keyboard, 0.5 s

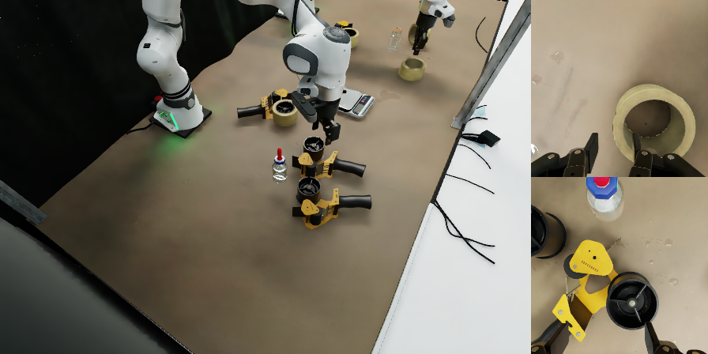R 144 738 722, -3 100 -1, -41 0 91, 81. L 632 772 1270, -1 100 0, -20 0 -98, 40. Camera 867, -5 80 60, 100 6 0

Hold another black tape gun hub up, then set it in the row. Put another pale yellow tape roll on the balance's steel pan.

R> d31 f13 s43 k1 e31 j2 x1
